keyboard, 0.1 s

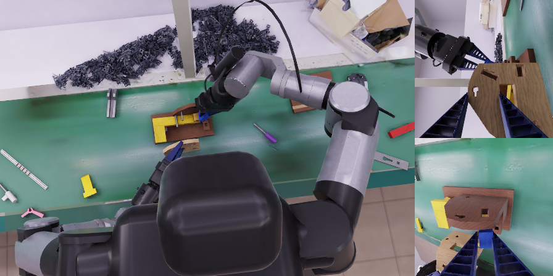R -10 1048 290, -41 91 -6, 90 42 14, 23. L -81 1036 181, 55 4 84, 2 100 -6, 49. Camera 1159, 0 98 20, 100 0 0

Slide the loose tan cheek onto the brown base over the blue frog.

R> x23 L> d3 w2 i1 e1 x42
